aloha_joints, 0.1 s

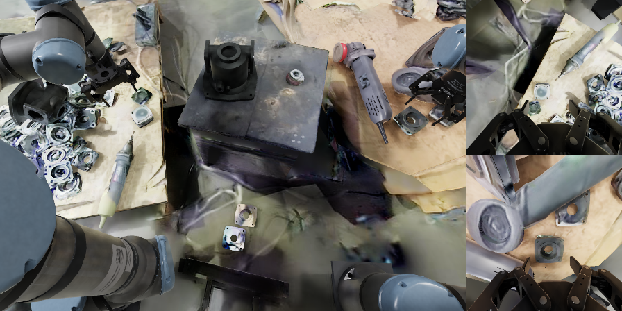R joints -99 -102 -104 -71 98 41, 484 -514 265, -11 15 -98, -77 -64 -1, 88. L joints -72 -95 -111 -64 90 158, 505 365 283, 0 0 -100, -64 77 0, 88. Camera 72 -1 871, 40 4 -92, 4 -100 -2
[-1.251, -1.655, -1.946, -1.110, 1.567, 2.759, 1.00, -1.726, -1.780, -1.820, -1.243, 1.702, 0.710, 1.00]

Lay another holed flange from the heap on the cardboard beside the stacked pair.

[-1.251, -1.655, -1.946, -1.110, 1.567, 2.759, 1.00, -1.725, -1.755, -1.780, -1.305, 1.702, 0.710, 1.00]
